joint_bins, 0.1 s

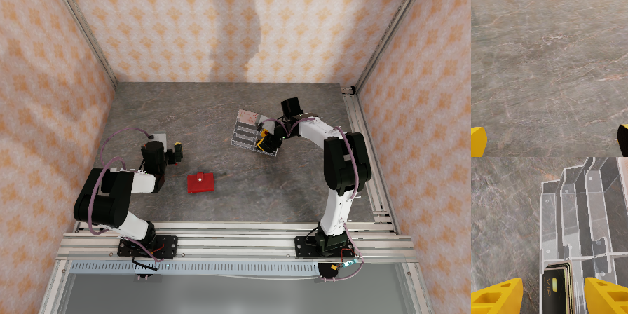R joints 15 111 76 -30 -35 -49, 399 -102 73, 18 64 -75, 95 -31 -3, 45. L joints -4 87 22 37 -11 -5, 372 289 65, 88 9 -47, 8 -100 -3, 93. Camera -165 1 938, 49 0 -87, 1 -100 0

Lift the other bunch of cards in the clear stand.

128 129 127 130 128 128 124 128 128 128 128 128 128 255
